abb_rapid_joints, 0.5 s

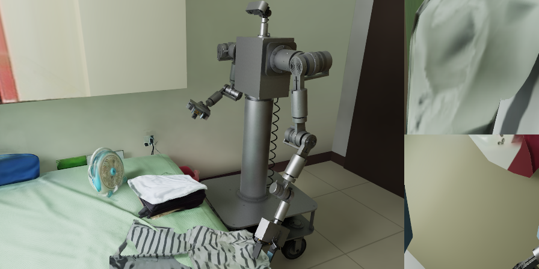R joints 88 -71 63 74 -47 54 21, 290 -199 433, 38 92 5, -76 34 -55, 55. L joints -83 -87 87 -39 -77 -9 -20, 263 545 1, 54 23 -81, 81 11 57, 82. Camera 855 1408 923, -33 -88 -34, -94 35 0
T_ROB_R: MoveAbsJ [87.6,-71.0,62.7,73.9,-46.8,53.6,20.6], vmax, fine, tool0;
T_ROB_R: g_MoveTo 54.6;
T_ROB_L: MoveAbsJ [-82.8,-86.6,87.0,-38.5,-77.3,-8.8,-19.9], vmax, fine, tool0;
T_ROB_L: g_MoveTo 81.5;

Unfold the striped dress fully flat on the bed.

T_ROB_R: g_MoveTo 54.7;
T_ROB_L: MoveAbsJ [-83.7,-85.9,90.0,-36.6,-75.7,-10.3,-24.1], vmax, fine, tool0;
